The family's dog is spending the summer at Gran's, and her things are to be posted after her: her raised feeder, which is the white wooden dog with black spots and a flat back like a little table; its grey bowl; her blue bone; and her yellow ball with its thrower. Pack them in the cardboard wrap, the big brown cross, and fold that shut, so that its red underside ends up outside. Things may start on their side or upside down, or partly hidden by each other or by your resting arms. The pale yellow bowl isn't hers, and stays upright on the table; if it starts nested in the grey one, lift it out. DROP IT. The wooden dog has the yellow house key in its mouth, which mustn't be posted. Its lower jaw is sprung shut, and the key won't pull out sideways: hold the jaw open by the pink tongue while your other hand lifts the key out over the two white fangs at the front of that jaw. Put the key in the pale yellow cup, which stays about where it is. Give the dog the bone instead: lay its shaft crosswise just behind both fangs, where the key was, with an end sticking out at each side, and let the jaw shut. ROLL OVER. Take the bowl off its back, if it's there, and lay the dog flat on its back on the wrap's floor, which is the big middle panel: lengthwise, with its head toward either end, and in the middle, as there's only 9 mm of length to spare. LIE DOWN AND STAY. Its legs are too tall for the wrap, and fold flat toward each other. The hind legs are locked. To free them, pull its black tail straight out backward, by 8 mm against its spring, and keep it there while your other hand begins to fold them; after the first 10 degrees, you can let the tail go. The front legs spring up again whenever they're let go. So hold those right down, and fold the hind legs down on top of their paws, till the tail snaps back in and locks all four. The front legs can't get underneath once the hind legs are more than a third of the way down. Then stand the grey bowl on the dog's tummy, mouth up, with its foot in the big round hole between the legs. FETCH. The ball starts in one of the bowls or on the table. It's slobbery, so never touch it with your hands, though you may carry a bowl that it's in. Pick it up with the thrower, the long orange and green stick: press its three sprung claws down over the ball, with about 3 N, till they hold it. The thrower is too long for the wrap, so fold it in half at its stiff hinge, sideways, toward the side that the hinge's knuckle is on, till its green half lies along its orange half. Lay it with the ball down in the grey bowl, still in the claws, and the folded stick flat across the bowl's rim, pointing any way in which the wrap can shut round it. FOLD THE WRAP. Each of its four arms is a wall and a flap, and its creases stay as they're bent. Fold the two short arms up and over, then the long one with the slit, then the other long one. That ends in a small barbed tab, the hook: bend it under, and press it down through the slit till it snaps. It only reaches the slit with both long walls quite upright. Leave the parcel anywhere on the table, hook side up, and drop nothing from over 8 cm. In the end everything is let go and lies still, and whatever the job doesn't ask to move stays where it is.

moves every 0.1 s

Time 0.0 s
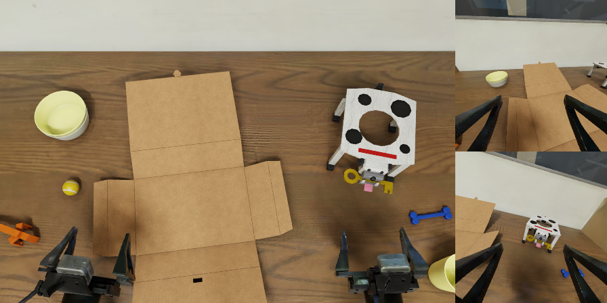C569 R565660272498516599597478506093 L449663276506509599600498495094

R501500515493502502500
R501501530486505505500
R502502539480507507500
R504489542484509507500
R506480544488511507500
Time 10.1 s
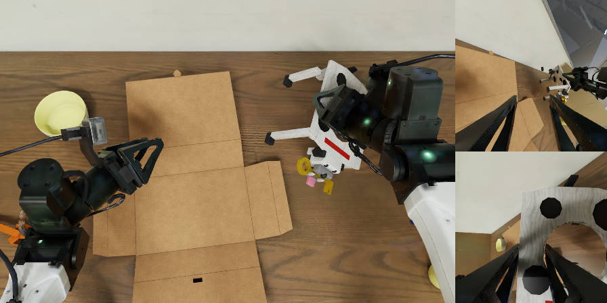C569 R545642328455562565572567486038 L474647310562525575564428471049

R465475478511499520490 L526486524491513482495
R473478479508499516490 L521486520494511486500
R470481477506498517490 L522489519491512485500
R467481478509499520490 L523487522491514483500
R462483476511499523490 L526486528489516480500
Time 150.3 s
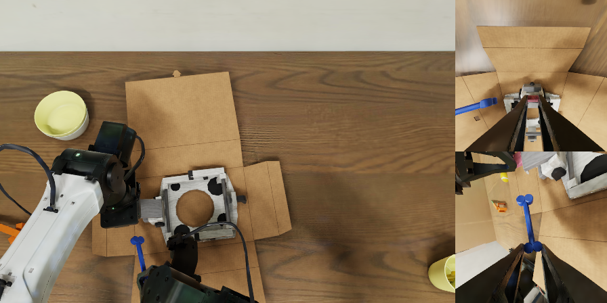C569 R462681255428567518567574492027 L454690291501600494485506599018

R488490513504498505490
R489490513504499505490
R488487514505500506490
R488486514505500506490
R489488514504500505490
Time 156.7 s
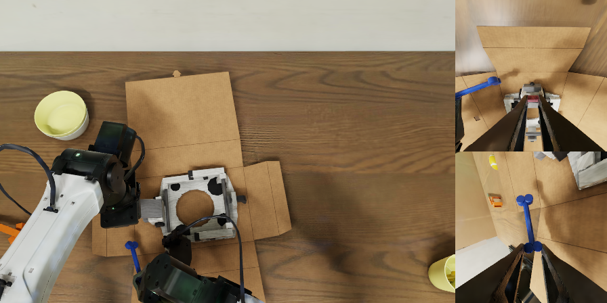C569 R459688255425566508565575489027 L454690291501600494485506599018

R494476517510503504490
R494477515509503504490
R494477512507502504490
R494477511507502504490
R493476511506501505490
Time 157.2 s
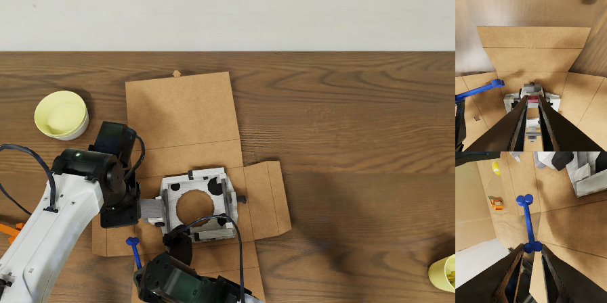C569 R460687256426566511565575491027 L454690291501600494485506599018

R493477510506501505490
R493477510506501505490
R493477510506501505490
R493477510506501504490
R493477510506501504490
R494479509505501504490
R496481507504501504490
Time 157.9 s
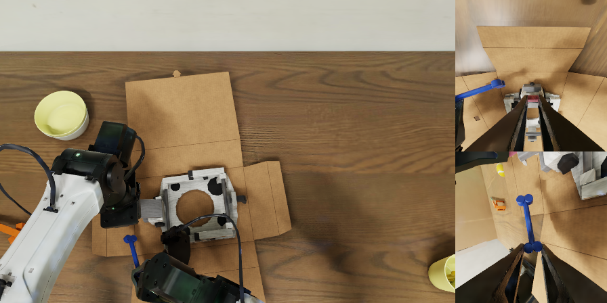C569 R459686257425565512565576492027 L454690291501600494485506599018

R496482507504501504490
R496482507504501503490
R497482507504501503490
R496482507504501503490
R496482507504501503490
R496483507504501503490
R497483507504501503490
R497483507504501503490
R497483507504502503490
R497483507504502503490
R497483507503501503490
R496483506503501503490
R496483506503501504490
R496483506503501504490
R496483505503501503490
R492489513499501503490
R488494521494501504490
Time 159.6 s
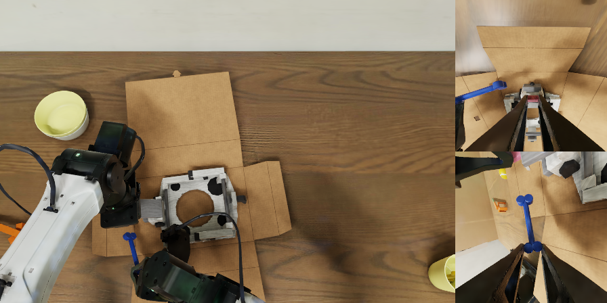C569 R458685258425565513564576492027 L454690291501600494485506599018

R487500527495500503490
R490511525495498500490
R492514522498498498490
R492510521502498499490
R493505515503498500490
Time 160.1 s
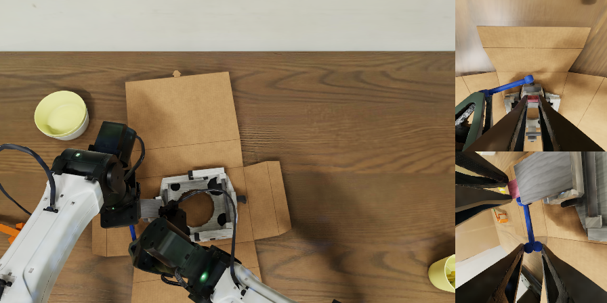C569 R456689270425565514564576488027 L454690291501600494485506599018

R494505514506501499490
R493504514509502500490
R494504515510504499490
R497504513508504498490
R499505512507504497490
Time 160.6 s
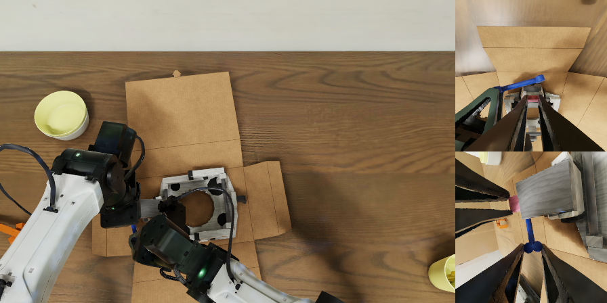C569 R455690274425563520563577492027 L454690291501600494485506599018

R497505511508504498490
R496505511509504498490
R497507510508504497490
R498508509508504497490
R498506507506503498490
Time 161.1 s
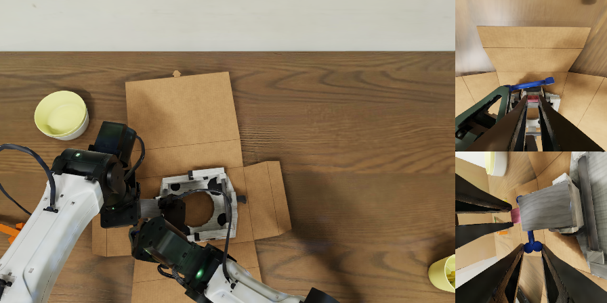C569 R454691278427562528563577495027 L454690291501600494485506599018

R499505504504502498490
R499505501503501497490
R499505500502500498490
R498505499
R498505499
R498505499
R498505499
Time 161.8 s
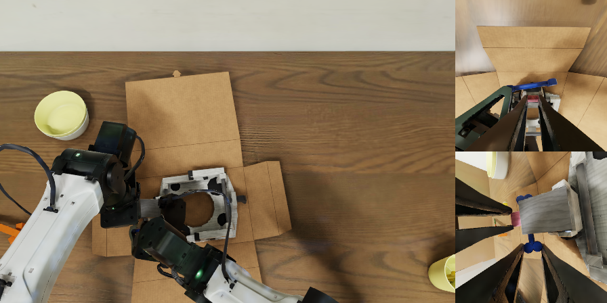C569 R454691279427561531564577496027 L454690291501600494485506599018

R498505499
R499503499
hold
hold
hold
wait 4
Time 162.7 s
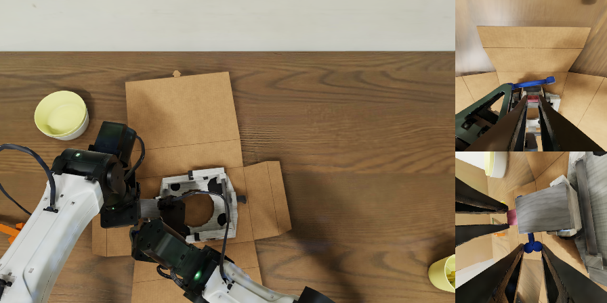C569 R454692278428562531565576497027 L454690291501600494485506599018

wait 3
R503499502501504496490
R506500504502507493490
R508499505502509491490
R505495507502508495490
R506493508502507497490
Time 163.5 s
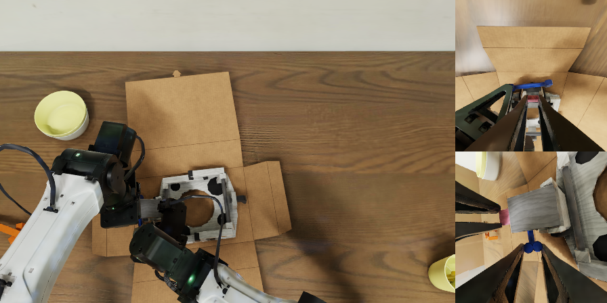C569 R456694278436568536572570495027 L454690291501600494485506599018

R507494508501507498490
R507495506501506498490
R505494505500505499490
R504494505500504500490
R504494505500504500490
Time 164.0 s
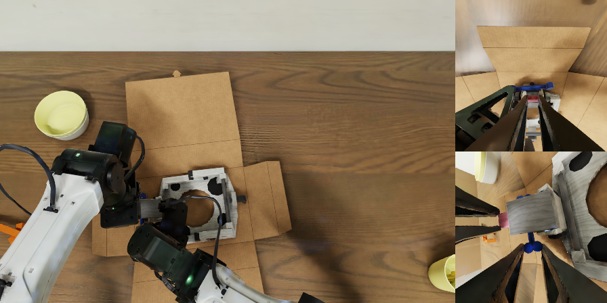C569 R457694279439569539573568494027 L454690291501600494485506599018

R504494505500504500490
R504494505500504500490
R504495504500504501490
R504495504499503501490
R504495503499503501490
R504495503499503501490
R504495503499503501490
R504495503499503501490
R504495503499503501490
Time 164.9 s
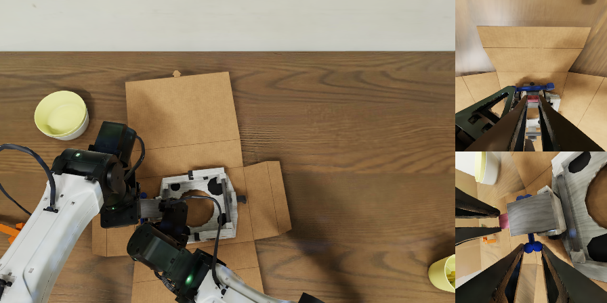C569 R457694279439569539573568494027 L454690291501600494485506599018

R504495503499503501490
R503495502
R502496501
R502496501
R502496502
R502496502
R502496501
R502496501
R502496501
R502496502
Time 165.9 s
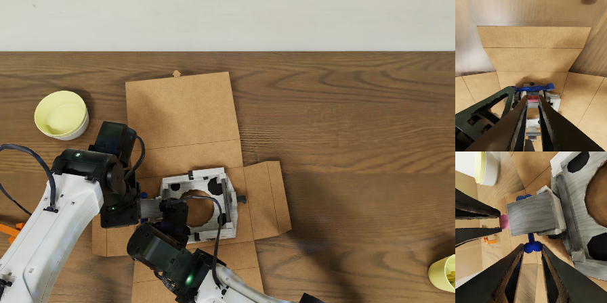C569 R457694279439569539573568493027 L454690291501600494485506599018

R502496502
R502497501
R502497502
R502497501
R501497501
R502497501
R502497502
R504496502
R506495503
R506495503
R505496503
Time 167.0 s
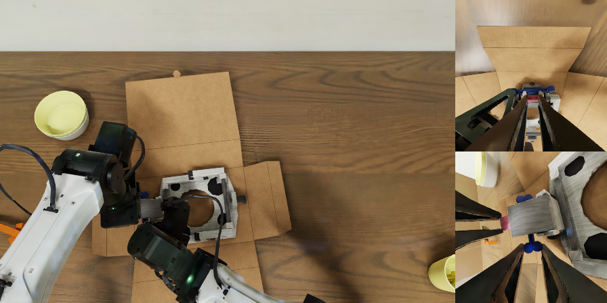C569 R457693280440569540573568492027 L454690291501600494485506599018

R504497501
R504498500
R503498500
R504498500
R503498500
R503498500
R503498500
R503498500
R503498500
R503498500
R503498500
R503499500
R503501499
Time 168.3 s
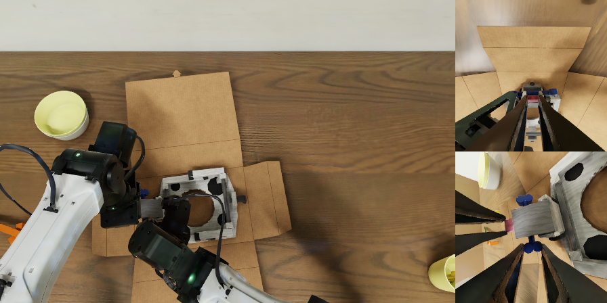C569 R458691280440569541572569491027 L454690291501600494485506599018

R503503499
R502503498
R501502499
R500502498
R500501498
R500502498
R500502498
R500501498
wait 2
R500501498
R500502499
R499502499 L499502500501500495490
R499502499 L498505500502500490490
R499503499 L497508499502500485490
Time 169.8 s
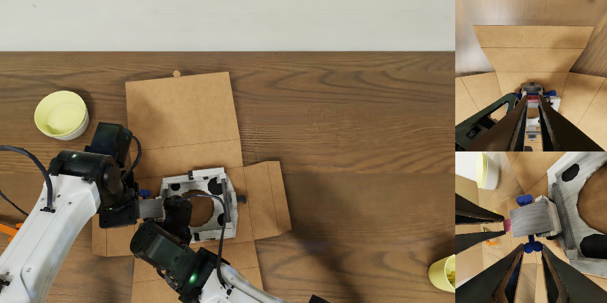C569 R459692280440569540573568491027 L453691291506600495485506599018

R499504499 L497508498502500482490
R498504499 L497508499502501482490
R498503500 L497508498503501482490
R497503500 L498509498503501483490
R497503500 L498509497502501483490
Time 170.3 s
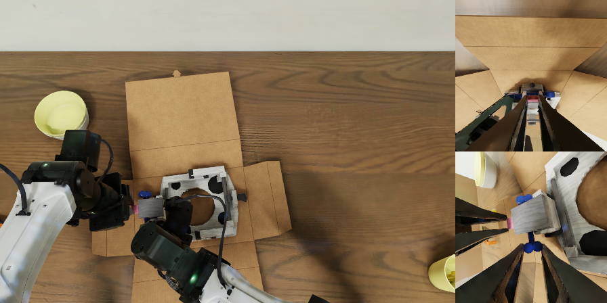C569 R459693280440570540573568491027 L453693292529596499486506599018

R497502501 L498507497502501488490
R497502501 L498508498502501487490
R498502501 L499510498502502486490
R498503501 L498509498502502488490
R499503501 L499508498501502492490
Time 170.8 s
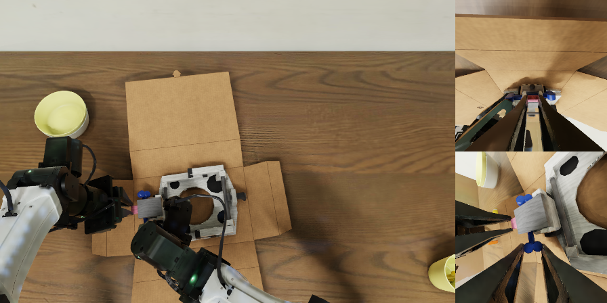C569 R459692280439569540572569491027 L453694292542591502486505599018

R499503501 L500506498500502495490
R499503501 L499506498500502497490
R499504501 L499505498500502497490
R499503501 L499505498500502498490
R499503501 L499505498500502498490
R499503501 L499505498500502498490
R499503501 L499505498500502498490
R499503501 L499505498500502498490
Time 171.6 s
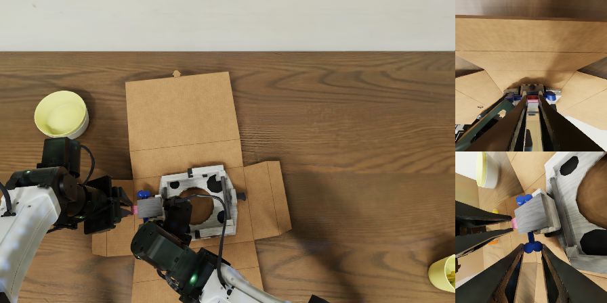C569 R459692280439569540572569491027 L453694292543590502486505599018

R499504501 L499505498
R499504501 L499505497
R499503501 L499504497
R499503501 L499503498
R499502501 L499503498
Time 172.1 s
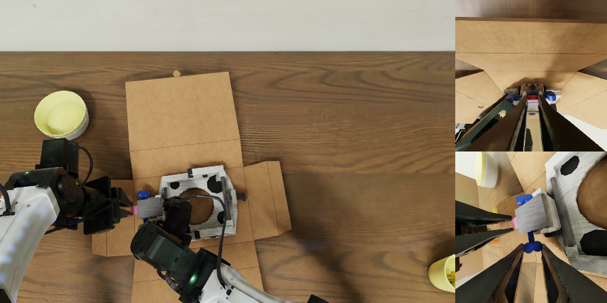C569 R458693280439569539573568492027 L453694292545589502487505599018

R499502501 L499503498
R499502501 L500503498
R499502501 L499503498
R499502501 L499503498
R499502501 L499503498
R499502501 L500503498
R500502501 L500503498
L500502498
L500502498
L500502498
R500501501501500499514 L500502498499500500516
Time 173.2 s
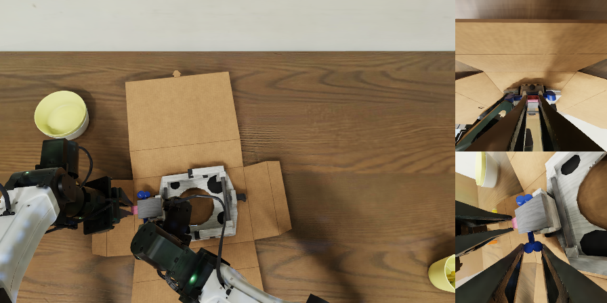C569 R458693280439569539573568492028 L453694292545589502488504599018

R500501501501500499511 L500502498499500500516
R500501501501500499509 L500502498499500500513
hold
R498501499
R498501498 L500501499498498500500
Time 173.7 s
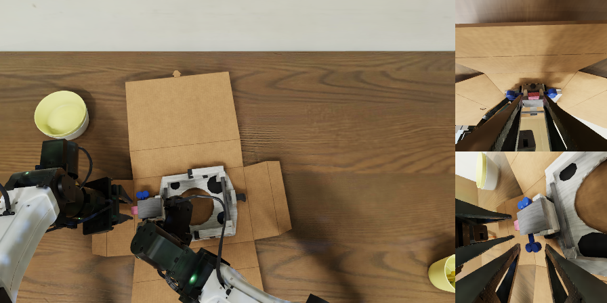C569 R459693280441569541573568492038 L453695292545589502490503599032

R498501498 L500501499498498500500
R498501498 L500501499498498500500
R498501499 L500500499498498500500
R498501499 L500500499498498500500
R498501498
R498501498
R498501498
R498501498
R498501498
R498501499
R498501499
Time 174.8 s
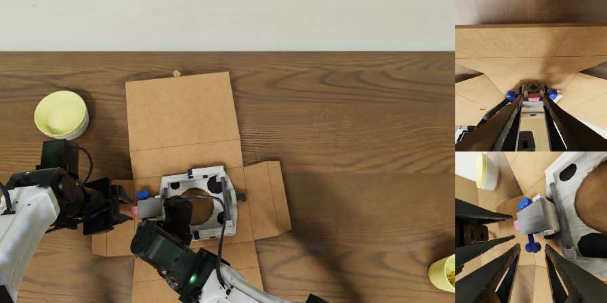C569 R459693280441569542573568492038 L453695292545589501489504599032

R498501499
R498500499
R498500499
R498500499
R503493494 L495492500
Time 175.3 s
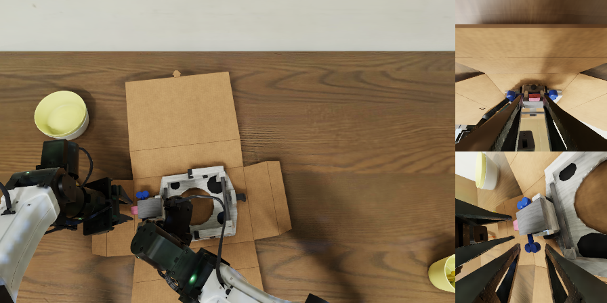C569 R459693280441569541573567492038 L453695291545589500488506599032

R508487490 L489485499
R519471489 L483469497
R530454489 L480455495505501501500
R531446492502498503500 L476458510509501505500
R532450495503497502500 L473466527512501509500
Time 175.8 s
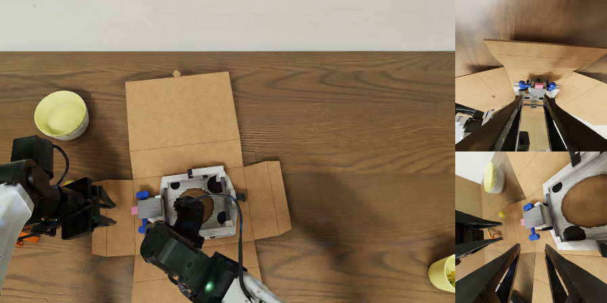C569 R467681278441569542574567493038 L446685289544590499484509598032

R533464495502496499500 L473478532510501510500
R536477494504494495500 L472488531506500511500
R538482494507491493500 L470495533504499512500
R539486494509490492500 L470496533503499512500
R539487495510489491500 L470495533503498512500
